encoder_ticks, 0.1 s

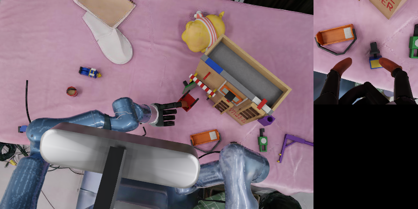R joints 84 -93 3 -105 68 96 27, 306 -303 87, 27 16 -95, 24 -97 -10, 50, tips 29 95 124, 23 136 141, 4 69 73, -14 77 67, -32 79 67. L joints -72 -110 -60 -65 -66 58 15, 428 -88 115, 46 -88 -11, 5 15 -99, 50, tips -17 88 126, -3 132 151, 7 71 81, 25 77 72, 45 80 77. Camera 228 -36 1111, 18 4 -98, 20 -98 0
3000,989,2082,854,2821,3137,2358,50,29,95,124,23,136,141,4,69,73,-14,77,67,-32,79,67,1224,802,1362,1312,1293,2706,2220,50,-17,88,126,-3,132,151,7,71,81,25,77,72,45,80,77

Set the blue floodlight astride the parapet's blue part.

2993,955,2019,855,2784,3139,2315,56,29,96,124,23,136,141,4,69,73,-14,77,67,-32,79,67,1193,776,1335,1395,1248,2692,2275,2,-17,88,126,-3,131,151,7,71,81,25,77,72,45,80,77
